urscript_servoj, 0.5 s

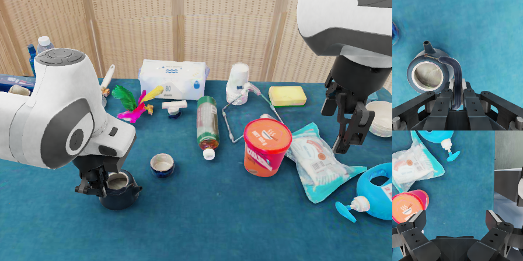R joints -1 -41 0 -154 0 113 44, 329 -257 306, 1 0 -100, -100 1 -1, 85. L joints -7 -17 -7 -170 -5 153 45, 314 179 106, 0 0 -100, -99 16 0, 8. Camera -87 -40 696, 71 3 -70, 7 -100 2
servoj([-0.0159, -0.7235, -0.0036, -2.6841, -0.0017, 1.9688, 0.7757]) # right
rq_move(0) # right
servoj([-0.1165, -0.2979, -0.1300, -2.9658, -0.0828, 2.6672, 0.7784]) # left
rq_move(231) # left

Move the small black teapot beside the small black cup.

servoj([-0.1195, -0.3879, -0.1269, -2.9572, -0.0877, 2.5691, 0.7801]) # left
rq_move(255) # left
